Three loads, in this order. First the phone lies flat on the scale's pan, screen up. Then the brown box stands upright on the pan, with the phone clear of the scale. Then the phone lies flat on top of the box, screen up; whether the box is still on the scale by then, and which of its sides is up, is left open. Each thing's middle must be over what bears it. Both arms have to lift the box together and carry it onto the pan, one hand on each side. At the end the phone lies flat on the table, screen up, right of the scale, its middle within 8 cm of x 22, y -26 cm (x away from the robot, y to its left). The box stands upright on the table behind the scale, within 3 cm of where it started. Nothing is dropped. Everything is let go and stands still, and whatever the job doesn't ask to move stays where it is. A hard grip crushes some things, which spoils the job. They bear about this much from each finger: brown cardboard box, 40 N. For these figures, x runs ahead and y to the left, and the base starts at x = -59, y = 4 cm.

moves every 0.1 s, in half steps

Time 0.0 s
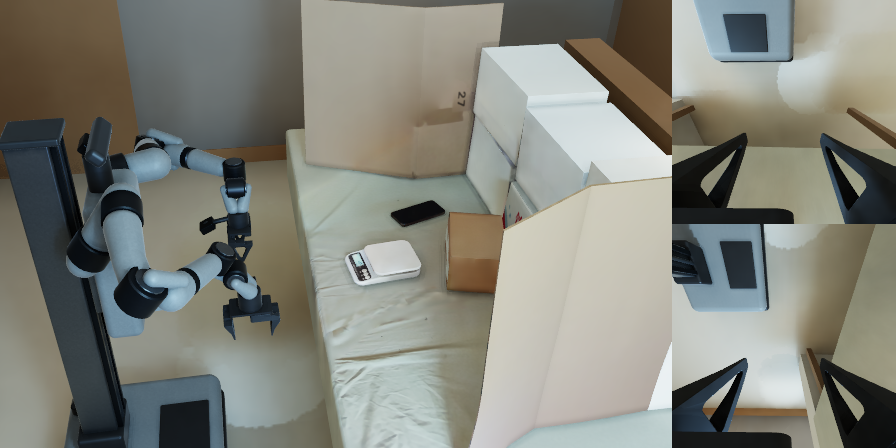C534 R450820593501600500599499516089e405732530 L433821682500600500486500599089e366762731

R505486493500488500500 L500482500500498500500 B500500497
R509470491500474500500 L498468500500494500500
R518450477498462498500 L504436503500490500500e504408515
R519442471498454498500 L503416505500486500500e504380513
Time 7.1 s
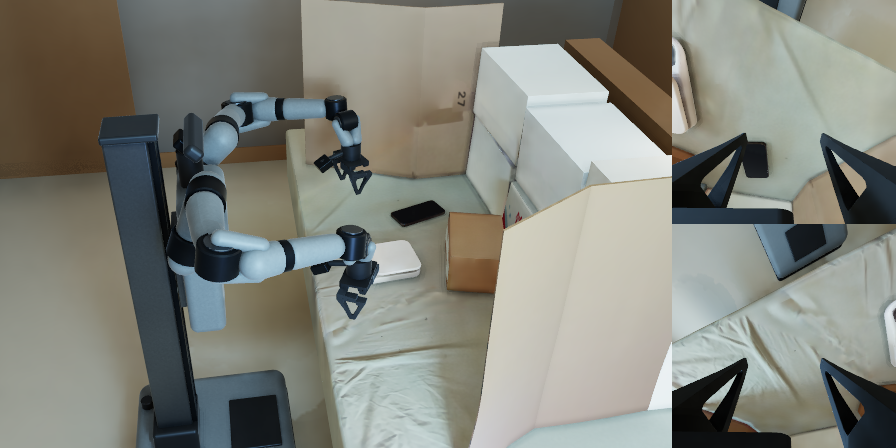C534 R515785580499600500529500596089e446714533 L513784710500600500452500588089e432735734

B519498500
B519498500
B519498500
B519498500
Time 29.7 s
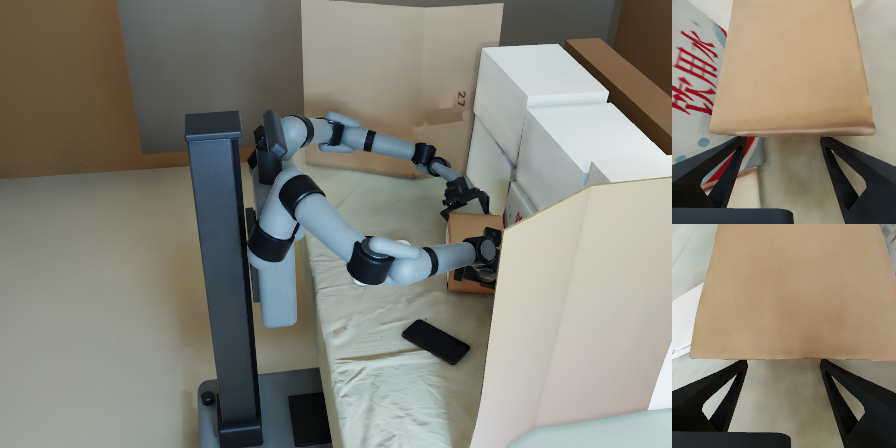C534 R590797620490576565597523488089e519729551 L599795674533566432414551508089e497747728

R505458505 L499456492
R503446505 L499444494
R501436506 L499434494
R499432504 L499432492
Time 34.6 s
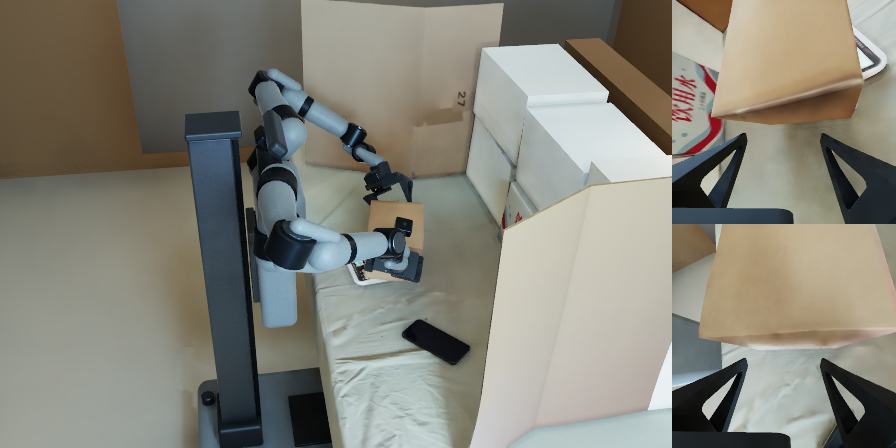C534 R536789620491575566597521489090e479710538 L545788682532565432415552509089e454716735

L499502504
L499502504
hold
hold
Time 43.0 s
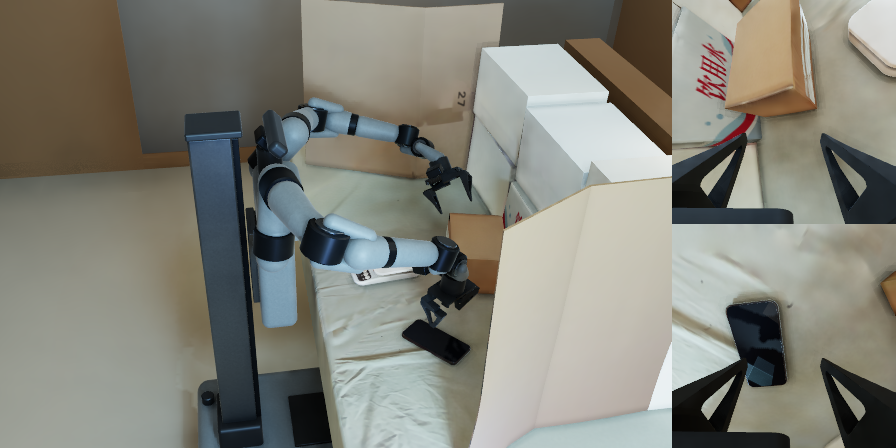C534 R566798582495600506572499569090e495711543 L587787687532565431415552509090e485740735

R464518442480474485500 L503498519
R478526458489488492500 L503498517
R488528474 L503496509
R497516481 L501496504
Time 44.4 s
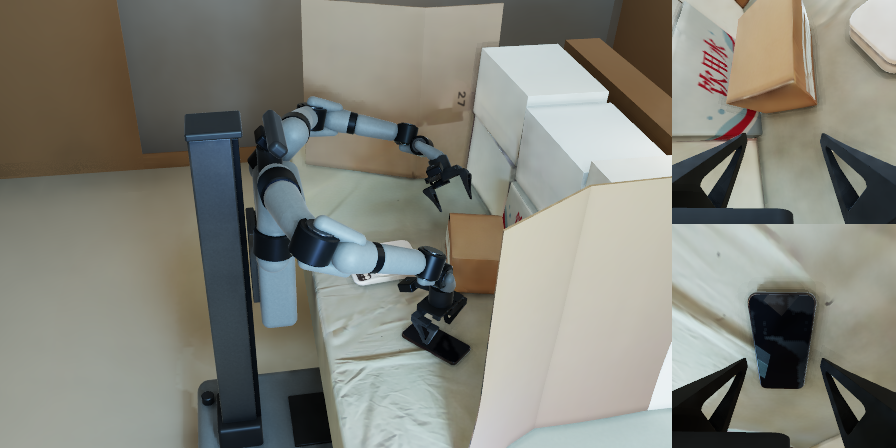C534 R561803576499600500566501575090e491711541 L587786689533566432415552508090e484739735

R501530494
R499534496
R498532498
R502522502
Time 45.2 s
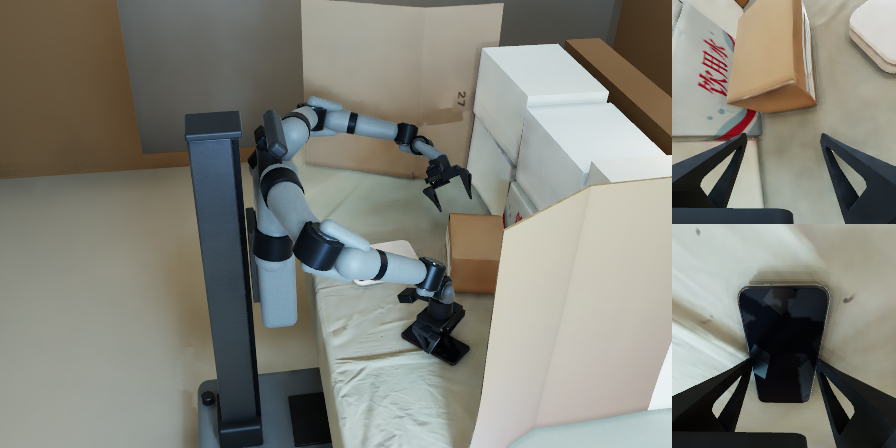C534 R562810574500600500566500575078e492713541 L587786689533566432415552508090e484739735

R500504502500500500478
R500504502500500500478
R500484502
R500466502
R502428502
R501398508
R518376525
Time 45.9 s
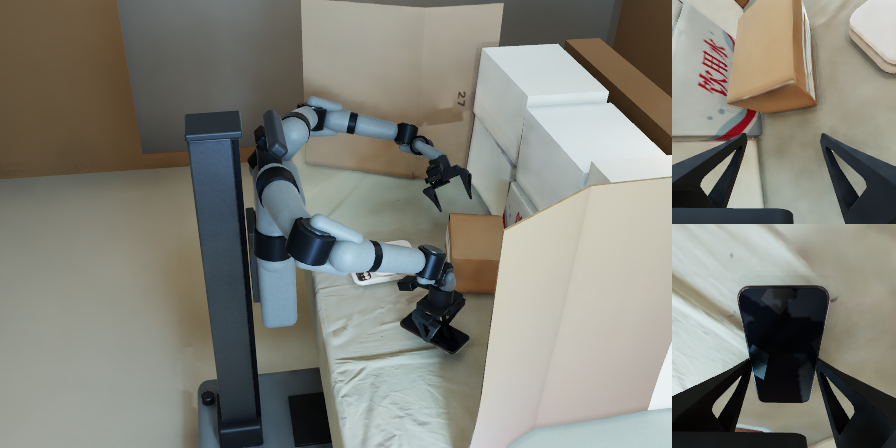C534 R561798574498600499567502574078e489710541 L587786689533566432415552508090e484739735

R526370542
R533394574
R544418598
R551452619
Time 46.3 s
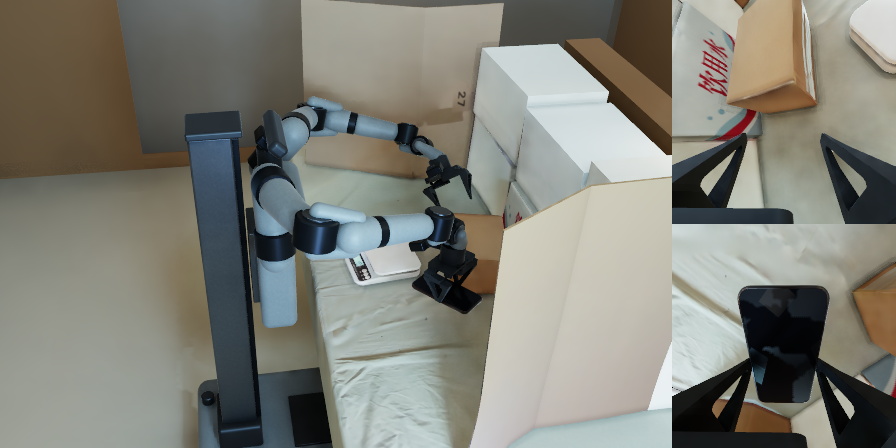C534 R569780588500600499567501574078e494706545 L587786689533566432415552508090e484739735

R553472617
R552482621
R550486623
R550486625
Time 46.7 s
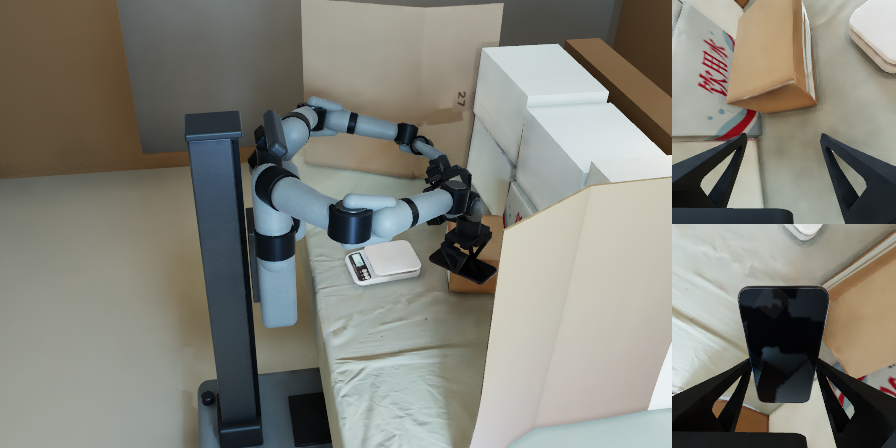C534 R581777611501600499567501574078e510708556 L587786689533566432415552508090e484739735

R547486627
R544490622
R543496616
R534506592
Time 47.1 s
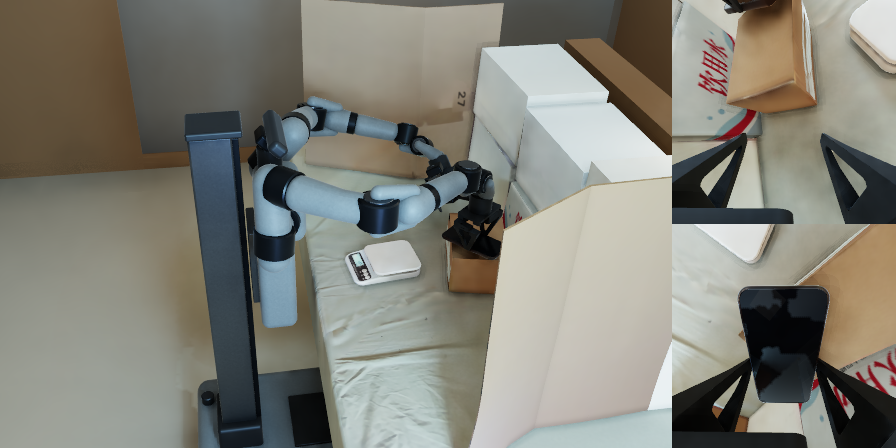C534 R591777633500600499567500575078e524713571 L587786689533566432415552508090e484739735

R525512575
R515518549
R511518532e512504538
R505516521e506498529
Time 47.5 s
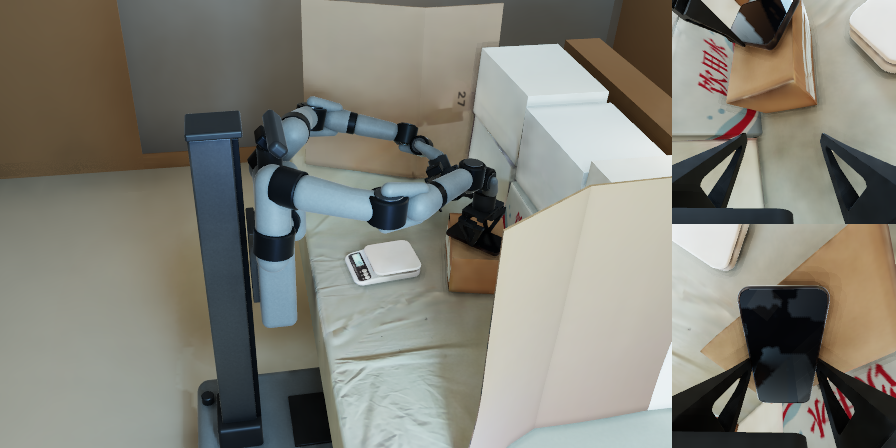C534 R595781641500600499567501574078e529716580 L587786689533566432415552508090e484739735

R503508517
R498506516
R496510512
R495508507500500502514
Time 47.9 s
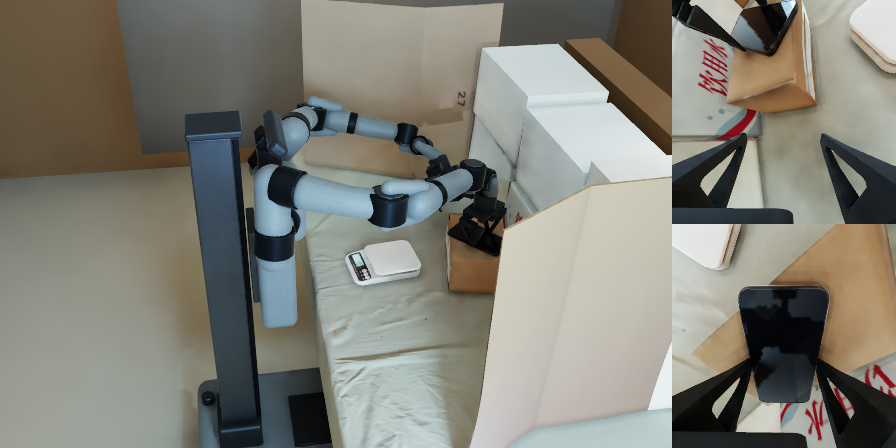C534 R596782642501600499567500574078e529716581 L587786689533566432415552508090e484739735

R495506507500500502514
R495504507502498502512
R497502506
R497502506
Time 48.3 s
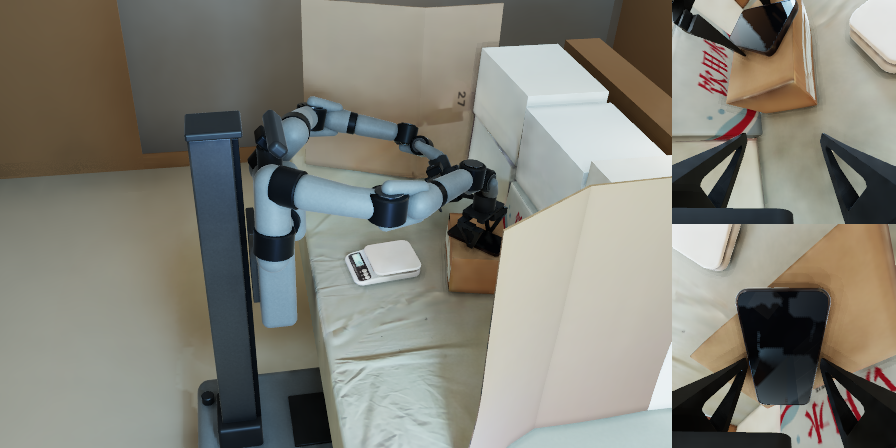C534 R596783642500600499567500574089e529716582 L587786689533566432415552508090e484739735

R497500504
R497500504
R497488504
R498476502
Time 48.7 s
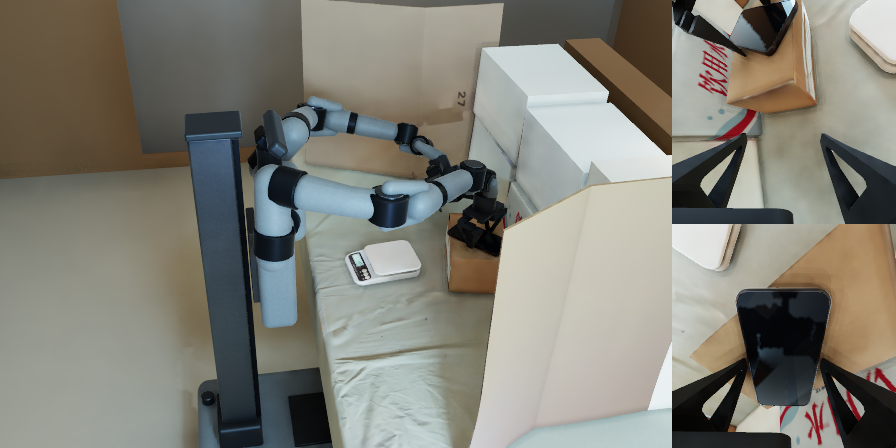C534 R596783642500600499567501575089e529716582 L587786689533566432415552508090e484739735

R498464502
R498452500e488470510
R500464500e488474510
R500480498
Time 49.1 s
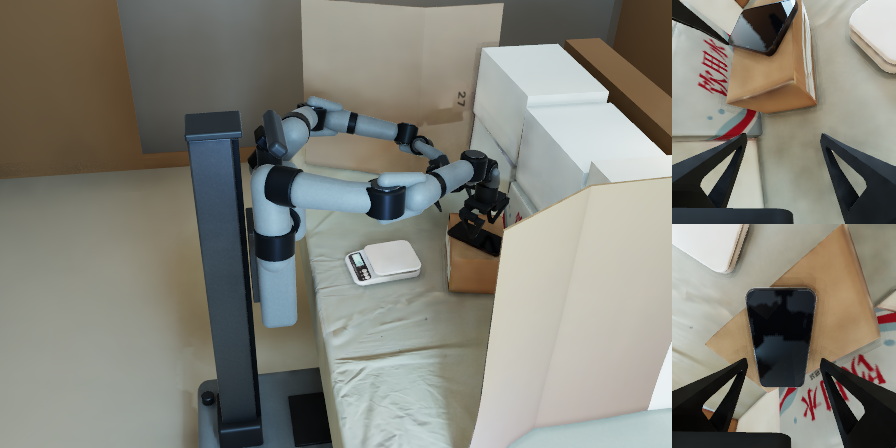C534 R596776643501600500567499574089e528713583 L587786689533566432415552508090e484739735

R496500501
R496502499
hold
R496500497
hold
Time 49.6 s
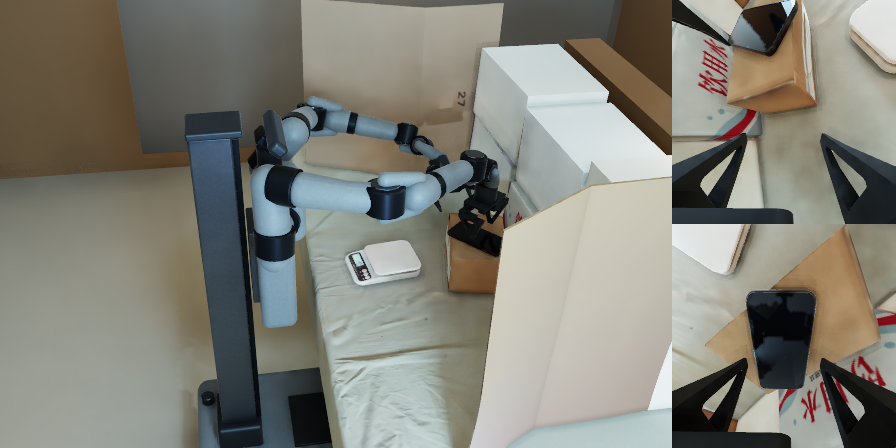C534 R596776643500600500567500575089e528713583 L587786689533566432415552508090e484739735

hold
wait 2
R498514498
R500526498
R503530496
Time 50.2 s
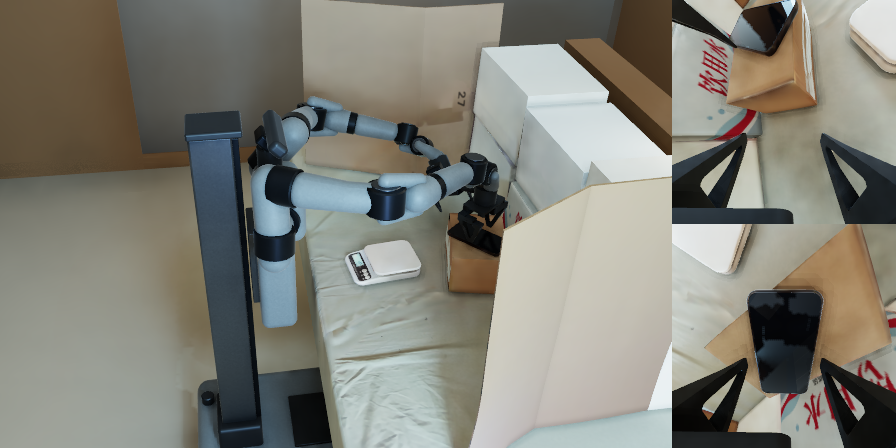C534 R595779642499600499567501575089e528713583 L587786689533566432415552508090e484739735

R504528499
R504518501
R504514501
R506508501501500496465e497494508
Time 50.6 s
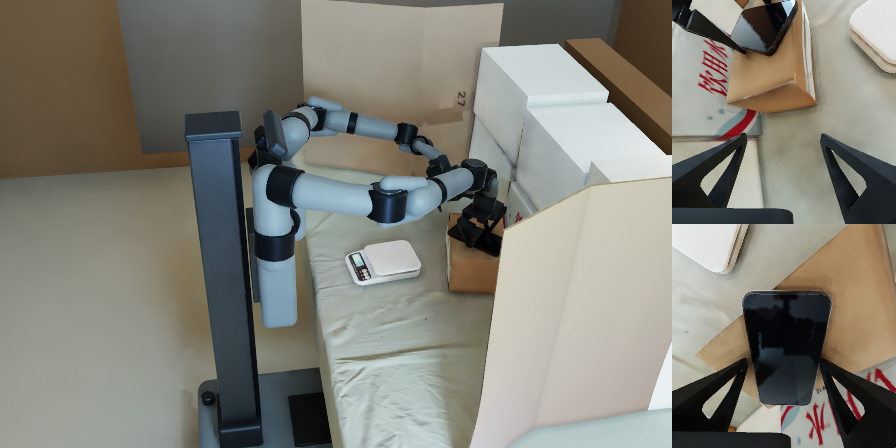C534 R595782642499600500566501575083e528715583 L587786689533566432415552508090e484739735

R506504501499500496465e497494508
R502502500498500498478
R504500503500500498478
R504500501500500498478
R501482496
R498464490
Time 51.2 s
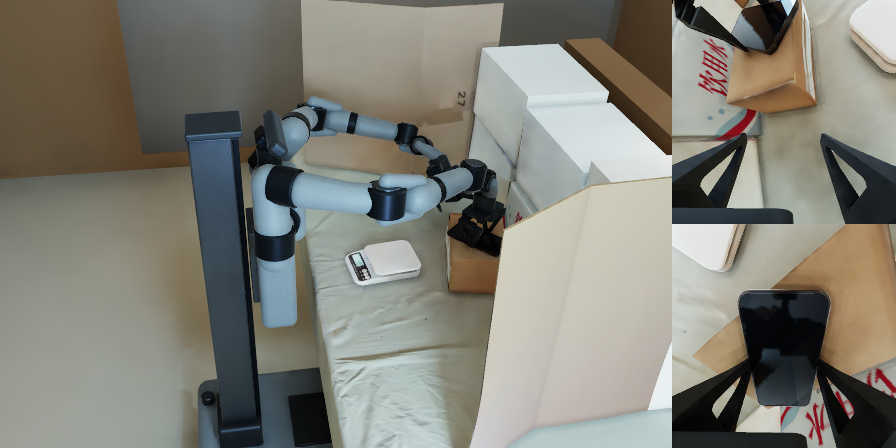C534 R595782642499600499566501575077e527713582 L587786689533566432415552508090e484739735

R482452461
R469450426
R460466395
R456482382
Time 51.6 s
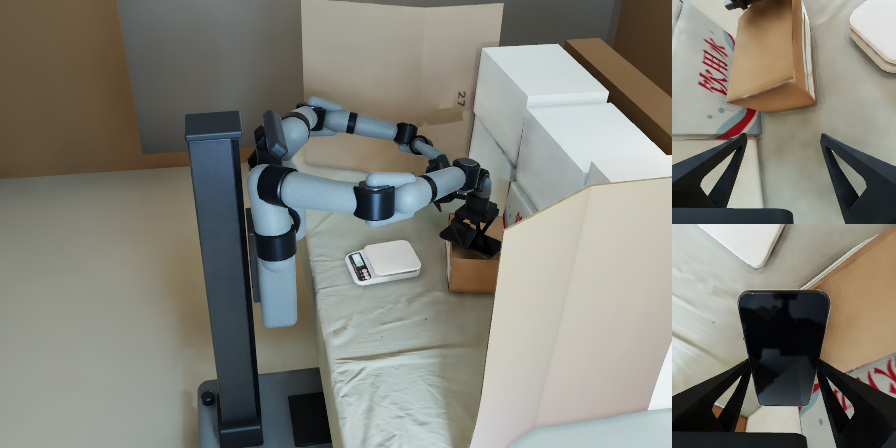C534 R588776631499600498565502576077e521707573 L587786690534566432415552508090e484739735

R452492381
R454492383
R451492385
R453494385
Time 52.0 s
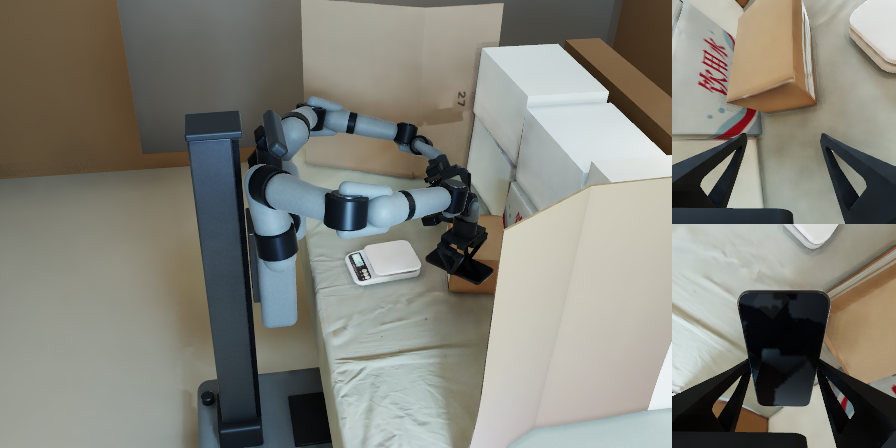C534 R575778605498600499565502576077e504703556 L587786690534566432415552508090e484739735

R453498385
R453504385
R456530394
R462554405
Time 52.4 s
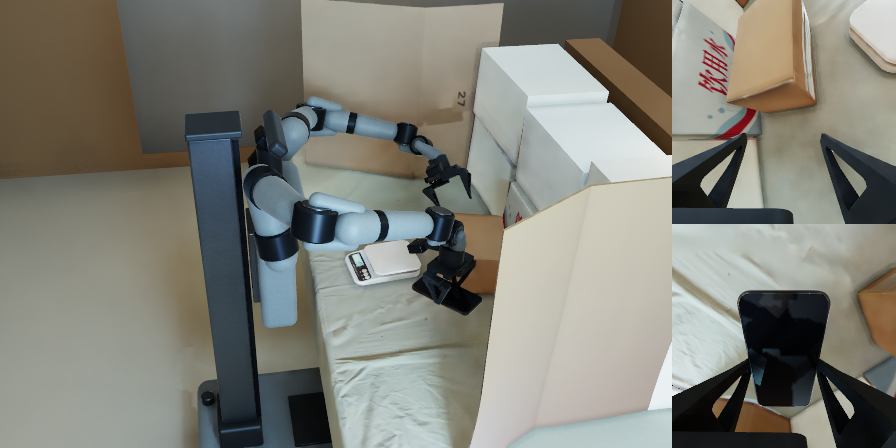C534 R566783582499600499566502575077e491703547 L587786690534566432415552508090e484739735

R471582437
R482596461
R492586485
R498570498
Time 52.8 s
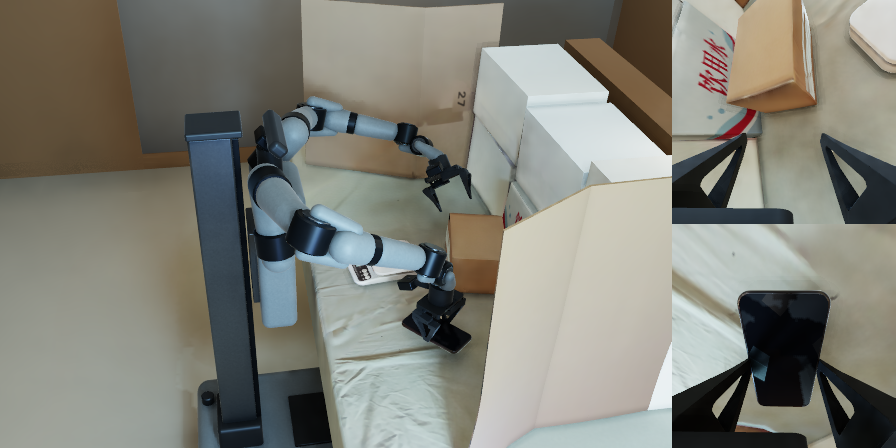C534 R560802573498600499566502575077e490707544 L587786689533566432415552508090e484739735

R505548505
R508536503
R508526499
R509520497
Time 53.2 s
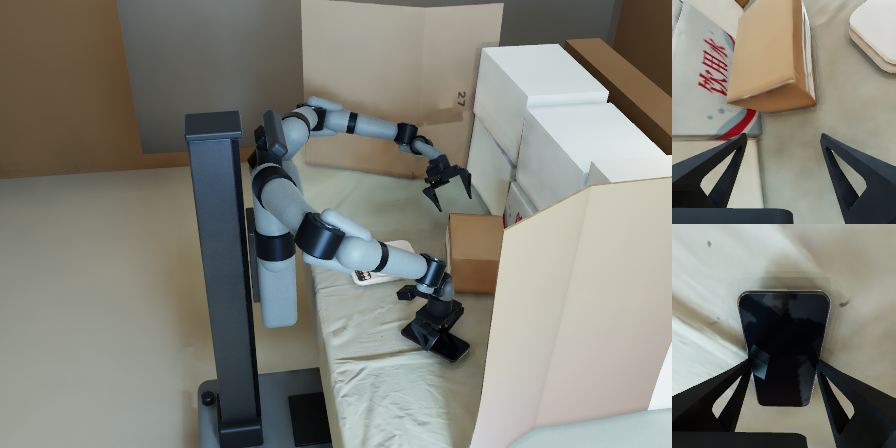C534 R561809575499600500566501575077e493709544 L587786689533566432415552508090e484739735

R506514499
R508512499
R508504499500502498514
R510502498500502498514
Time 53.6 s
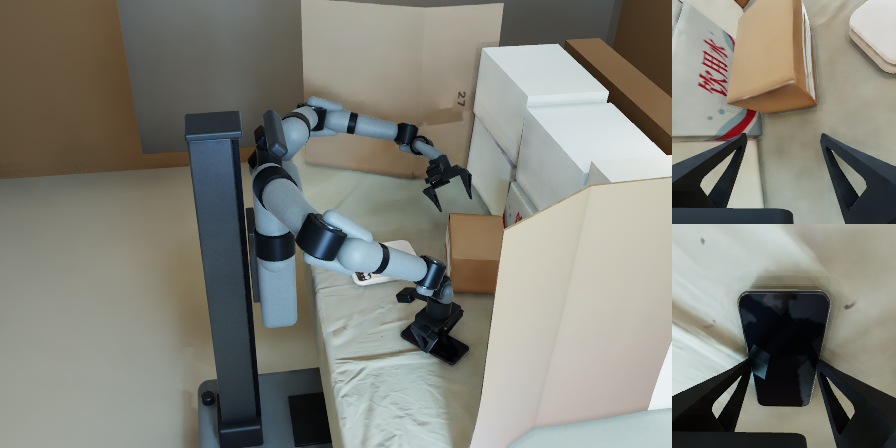C534 R561810574499600499566501575082e494710544 L587786689533566432415552508090e484739735

R509502497500502498512
R506504499
R506504499 B501499505
R507502497 B501499507
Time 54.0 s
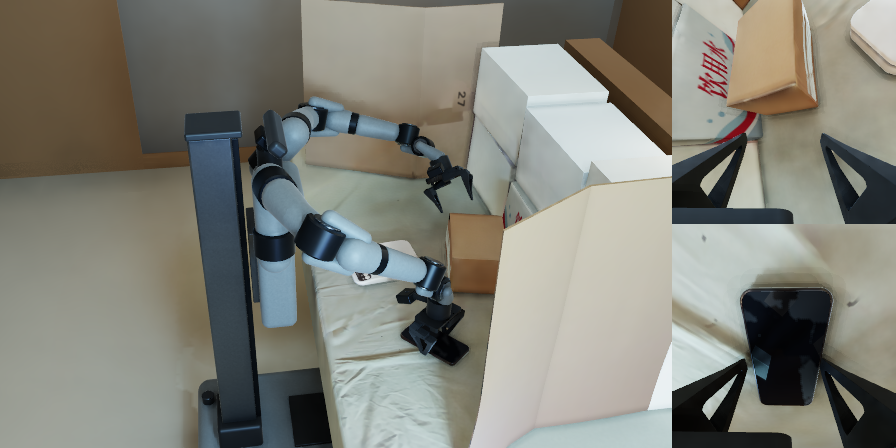C534 R560810574499600500567501575089e494710544 L588786688533566432415552509090e485739735

R507502497
R507484497
R505466497 B501500505
R503436496
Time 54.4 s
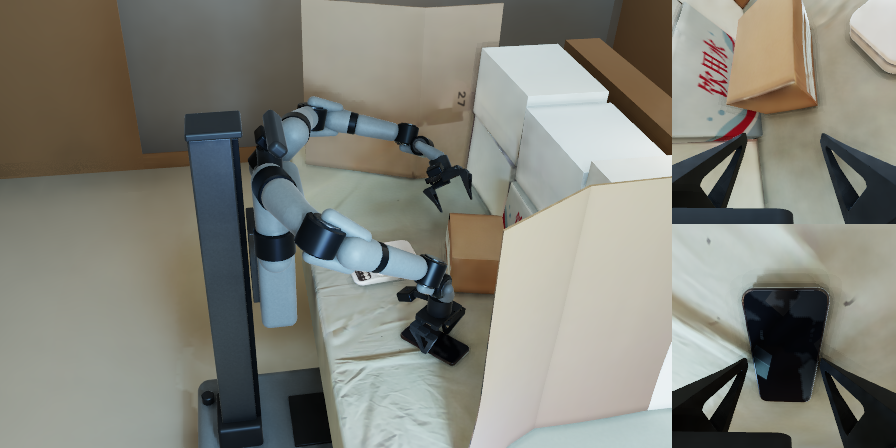C534 R560807574498600499566502575089e493709544 L587786689533566432415552508090e484739735

R504412499
R508410501
R506422503
R502456502
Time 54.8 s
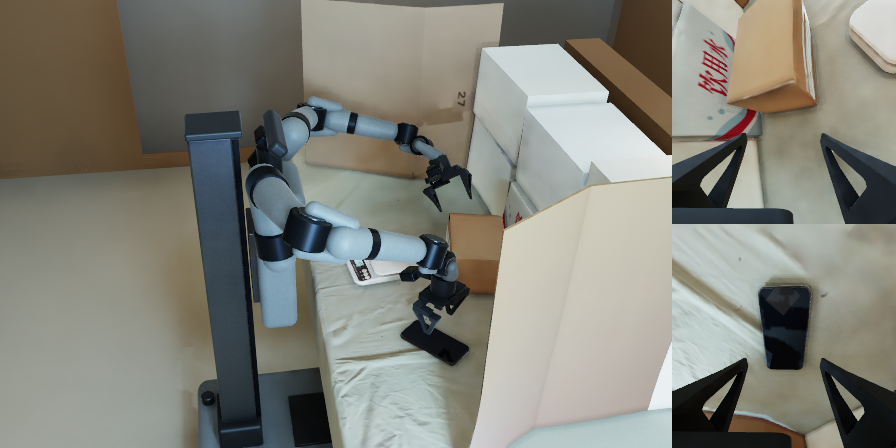C534 R562793574499600499567502575089e487706544 L587786689533566432415552508090e484739735

R500484502e491504493
R498496502e495506491
hold
R501500494
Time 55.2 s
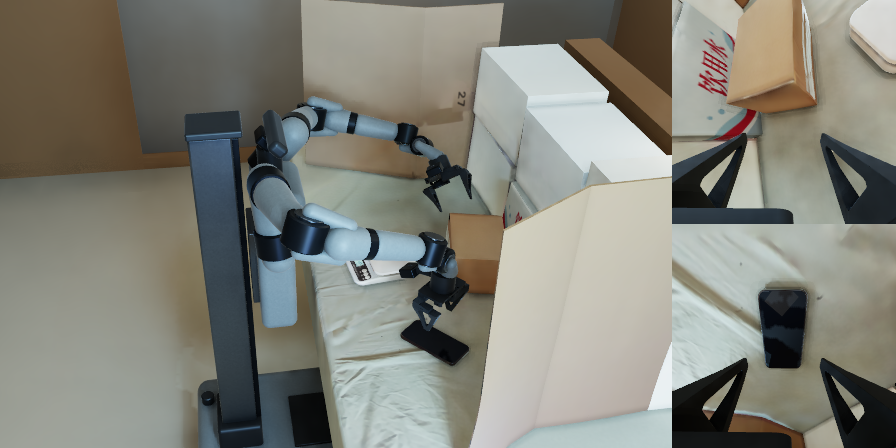C534 R561792575499600500566501575089e487706543 L587786689533566432415552508090e484739735

R503496496
hold
R502498498
hold
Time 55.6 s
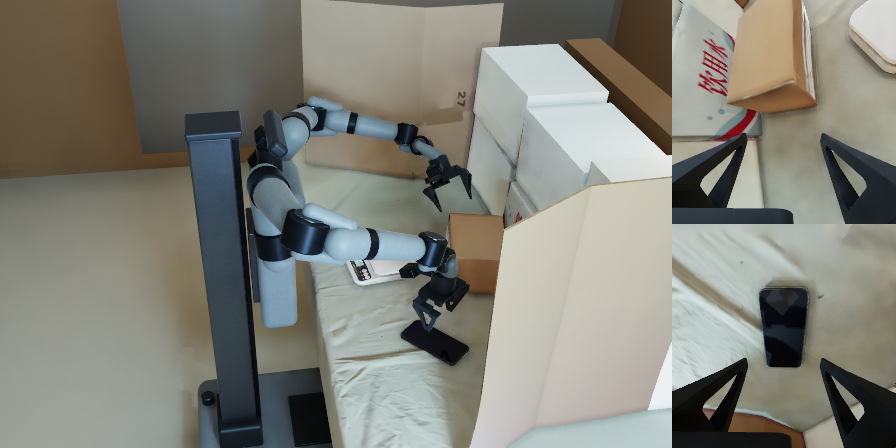C534 R561791574499600500566501575089e486706543 L587786689533566432415552508090e484739735

hold
hold
hold
hold
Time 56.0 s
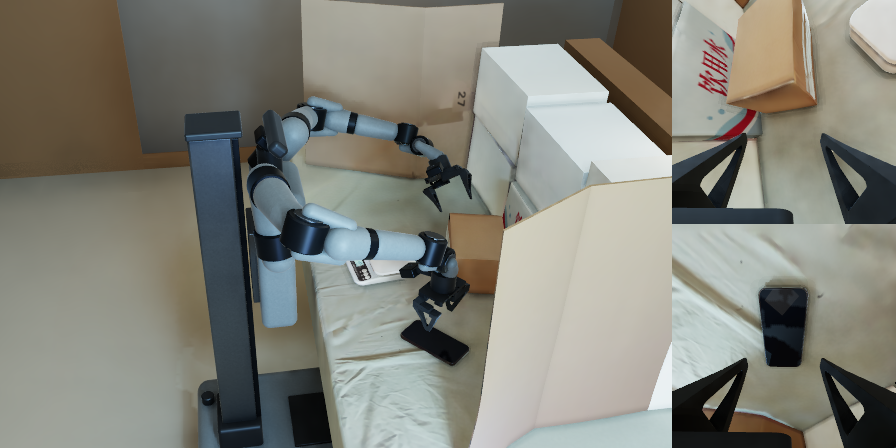C534 R561791574499600500566501575089e486706543 L587786689533566432415552508090e484739735

hold
hold
hold
hold
